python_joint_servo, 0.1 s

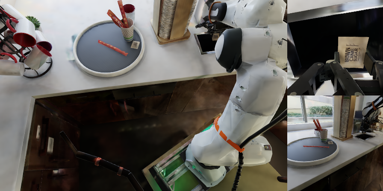R joints -34 32 -12 -93 -1 132 -8, 499 -520 69, 1 -15 -99, 59 80 -12, 45. Camera 115 271 817, 35 -22 -91, -55 -84 -1
arm.servo_j([-0.602, 0.553, -0.204, -1.625, -0.019, 2.305, -0.145])
arm.gripper.move(0.045)

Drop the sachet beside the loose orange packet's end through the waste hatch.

arm.servo_j([-0.676, 0.657, -0.191, -1.423, 0.036, 2.187, -0.193])
arm.gripper.move(0.034)
